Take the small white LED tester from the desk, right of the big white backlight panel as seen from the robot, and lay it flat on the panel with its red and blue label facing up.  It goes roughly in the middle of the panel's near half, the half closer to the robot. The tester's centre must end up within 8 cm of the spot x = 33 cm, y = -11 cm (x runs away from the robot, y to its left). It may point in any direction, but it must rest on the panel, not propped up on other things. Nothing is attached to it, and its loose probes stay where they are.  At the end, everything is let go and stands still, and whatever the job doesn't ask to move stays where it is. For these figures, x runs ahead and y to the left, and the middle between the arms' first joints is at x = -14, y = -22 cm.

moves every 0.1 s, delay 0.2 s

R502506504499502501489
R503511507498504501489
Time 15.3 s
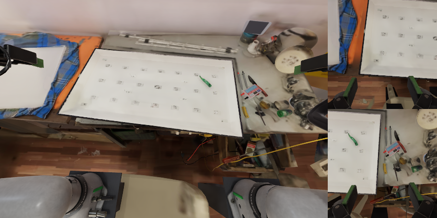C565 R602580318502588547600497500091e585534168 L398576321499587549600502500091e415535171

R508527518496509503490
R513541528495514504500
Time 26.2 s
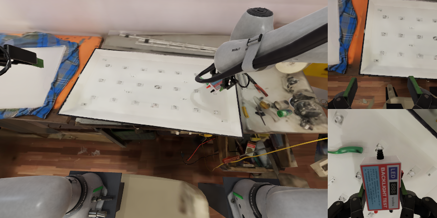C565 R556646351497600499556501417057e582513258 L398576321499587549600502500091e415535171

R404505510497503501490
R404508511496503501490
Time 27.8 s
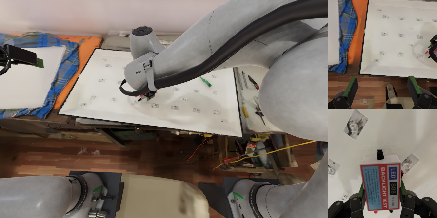C565 R472661346491599492555498417057e553537281 L398576321499587549600502500091e415535171

R496515513503502496490
R497513513503502496490
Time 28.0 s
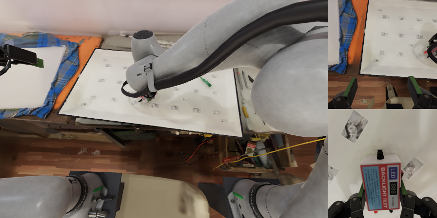C565 R472663347491599491555498417057e553538282 L398576321499587549600502500091e415535171

R497513512503502496490
R498513512503502496490
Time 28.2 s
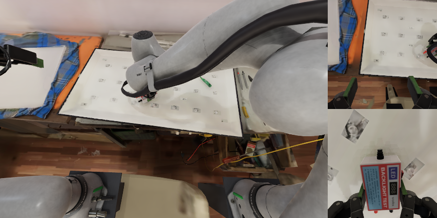C565 R472663347491599491555498416057e553538283 L398576321499587549600502500091e415535171

R498513512503502496490
R498513512503501496490
R498514512503501496490
R498514512503501496490
R498514512503501496490
R498514512503501496490
R498514512503502496490
R498513510503502496490
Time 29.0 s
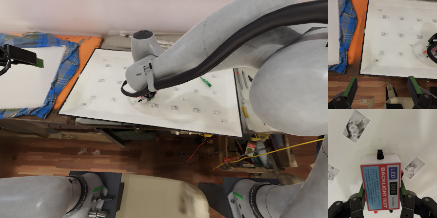C565 R472663347491599492555498417057e552539283 L398576321499587549600502500091e415535171

R497509507502501498490
R498505506
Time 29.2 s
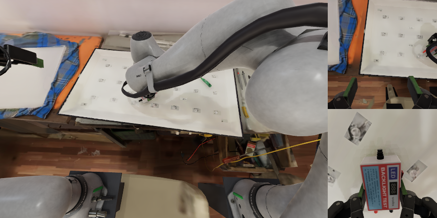C565 R472665348493600493554498416057e551540283 L398576321499587549600502500091e415535171

R499502506
R500501506
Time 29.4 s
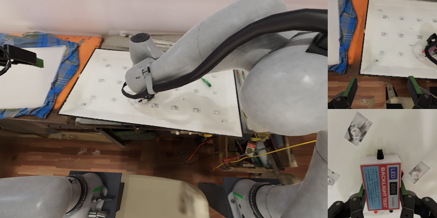C565 R471666348493600493554498416057e551541283 L398576321499587549600502500091e415535171

R500502505
R499502504
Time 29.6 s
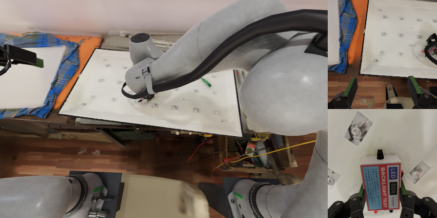C565 R471666349493600494555498416057e551541283 L398576321499587549600502500091e415535171

R499502503
R499502503
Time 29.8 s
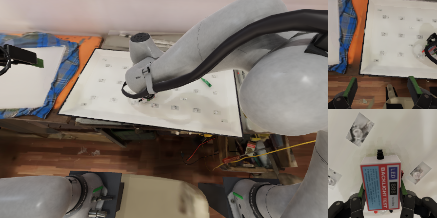C565 R471666349494600494555498416057e551541283 L398576321499587549600502500091e415535171

R499502503
R499502503
R499503503
R499503502
R499502501
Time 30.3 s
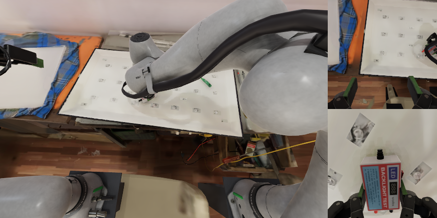C565 R471666350494600494554499416057e551541283 L398576321499587549600502500091e415535171

hold
hold
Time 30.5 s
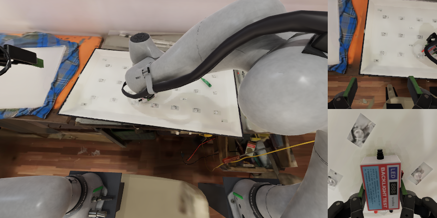C565 R471666350494600494554499416057e550541284 L398576321499587549600502500091e415535171

R500503501
R500507501
R500507501
R500509501
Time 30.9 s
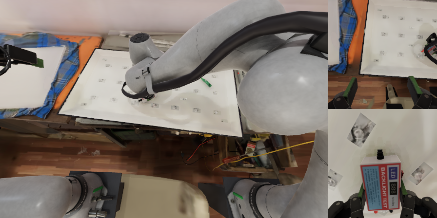C565 R471667350494600494554499416057e550541284 L398576321499587549600502500091e415535171

R499511501
R499512501
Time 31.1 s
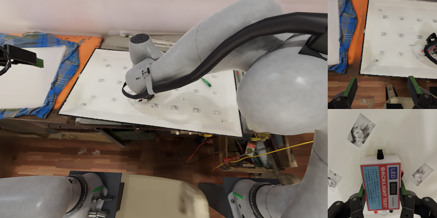C565 R471667350494600495554499416057e550541284 L398576321499587549600502500091e415535171

R500500500
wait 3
R500500500500500500523
R500500500500500500523
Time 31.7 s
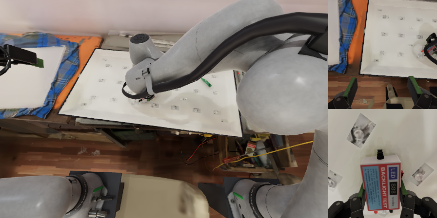C565 R471667350494600495554499416057e550541284 L398576321499587549600502500091e415535171

R500500500500500500523
R500500500500500500514
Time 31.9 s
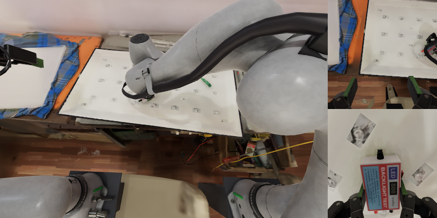C565 R471667350494600495554499416066e550541284 L398576321499587549600502500091e415535171

hold
hold
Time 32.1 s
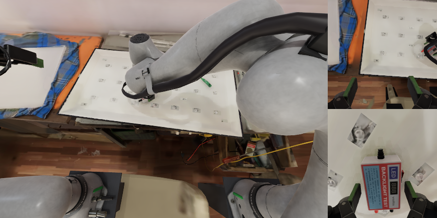C565 R471667350494600495554499416080e550541284 L398576321499587549600502500091e415535171

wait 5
R501495499
R501489499
R501472499
R501455499
R502445497
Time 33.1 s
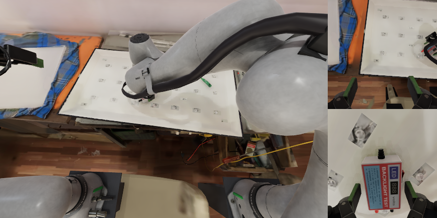C565 R471666351494600495554499416080e550541283 L398576321499587549600502500091e415535171

R503441494
R503451491
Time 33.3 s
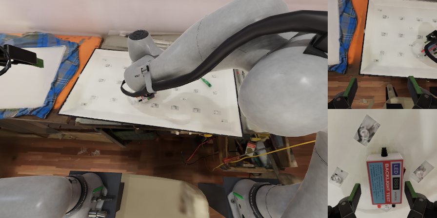C565 R471660352494600496554500416080e551539282 L398576321499587549600502500091e415535171

R502464489
R501479488496500501500
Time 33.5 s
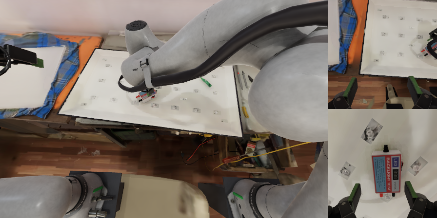C565 R471652353495600498555501416080e552536280 L398576321499587549600502500091e415535171

R500489488496501501500
R500493488496501501500
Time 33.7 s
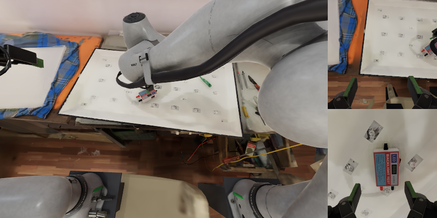C565 R471649353495600498555501416080e553534279 L398576321499587549600502500091e415535171

R499494489496501502500
R499494489496501502500
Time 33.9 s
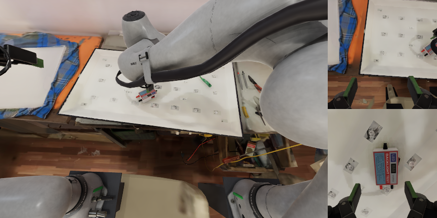C565 R471649353495600498555501416080e553534278 L398576321499587549600502500091e415535171

R499494489496500502500
R500494489496500501500
R500494489496500501500
R500494489496500501500
R499494490497500502500
R499494490497500502500
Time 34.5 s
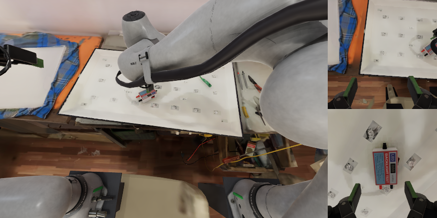C565 R471649352495600497554500416080e553534278 L398576321499587549600502500091e415535171

R500494491497500502500
R500494492
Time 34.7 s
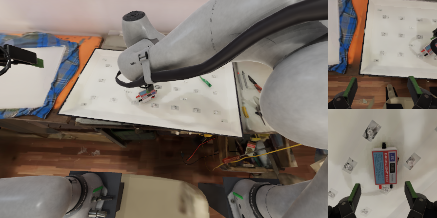C565 R471649352495600497554500416080e553534278 L398576321499587549600502500091e415535171

R501494492
R501494493
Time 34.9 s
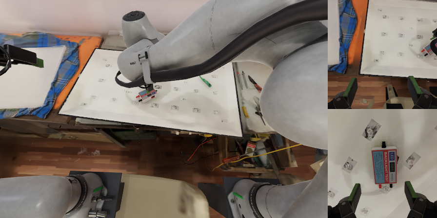C565 R471649352495600497554500416080e553534278 L398576321499587549600502500091e415535171

R501494493
R501494493
R501494493
R501494493
R502494494
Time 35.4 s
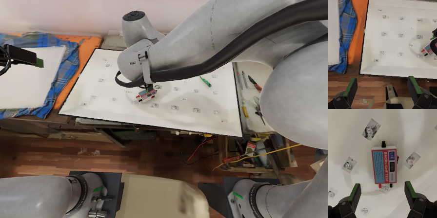C565 R471649351495600496554500416080e553534278 L398576321499587549600502500091e415535171

R503495495
R503497497
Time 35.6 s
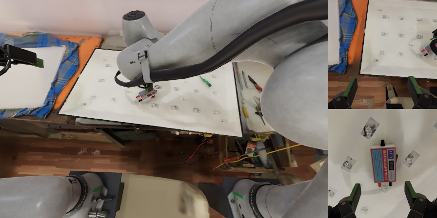C565 R470648351494600495553499415080e553534278 L398576321499587549600502500091e415535171

R504500498
R503501498
